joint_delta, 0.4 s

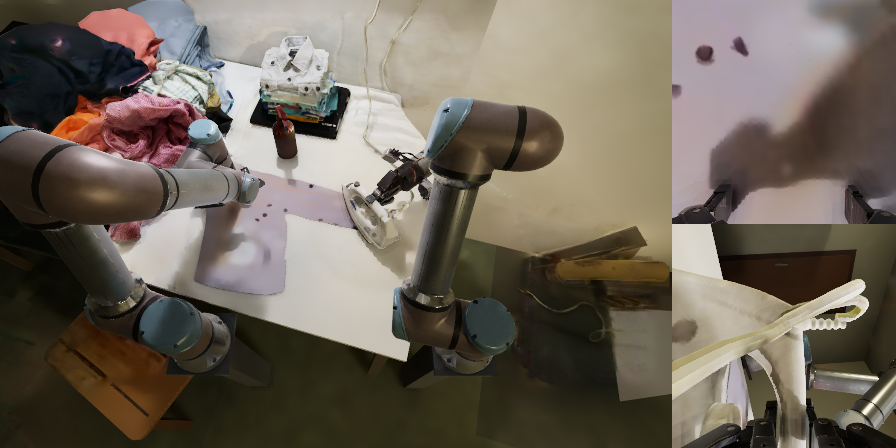R joints 78 -53 101 -46 -50 -87, 369 -111 126, -62 79 2, 7 2 100, 23. L joints 71 -75 128 -143 -90 -43, 467 321 4, 1 0 -100, -41 91 0, 87. Camera -192 -32 1053, 47 2 -88, 0 -100 -2

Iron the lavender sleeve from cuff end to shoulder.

R500507502491500500478 L500501500499500500501
